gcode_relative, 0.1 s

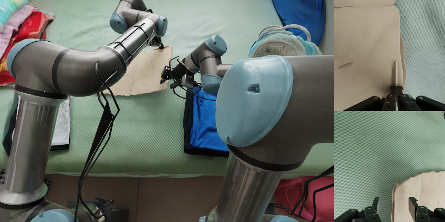R 583 20 91, 5 57 -82, 7 82 57, 52. L 826 56 85, -3 -43 -90, 99 -14 3, 5. Camera 79 0 814, 45 2 -89, 2 -100 -1

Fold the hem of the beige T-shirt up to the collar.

T1 G91 G1 X0.1 Y3.6 Z0.8 A0.0 B0.0 C0.0 S52.5
T2 G91 G1 X0.0 Y0.0 Z0.0 A0.0 B0.0 C0.0 S0.0
